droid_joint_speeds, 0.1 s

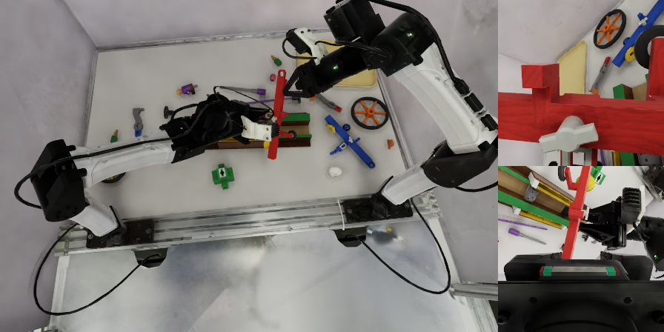R joints 39 89 110 -76 -21 15, 239 -128 352, 19 62 -76, -57 70 43, 48. L joints -62 97 69 6 2 58, 240 -64 241, 41 -83 -38, -63 5 -78, 21. Camera -145 5 885, 36 -2 -93, -9 -100 -2

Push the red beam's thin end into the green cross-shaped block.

[0.00, 0.00, 0.00, 0.00, 0.00, 0.00, 0.50, -0.02, 0.01, 0.01, 0.00, -0.04, 0.01, 1.00]
